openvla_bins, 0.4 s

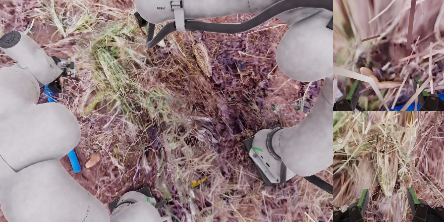R -50 -352 858, 0 20 98, 84 -54 11, 73. L -472 -137 975, 0 23 97, 11 97 -23, 91. Camera 933, 0 -20 -98

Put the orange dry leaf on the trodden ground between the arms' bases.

128 128 128 128 128 128 202 128 128 128 127 128 128 250
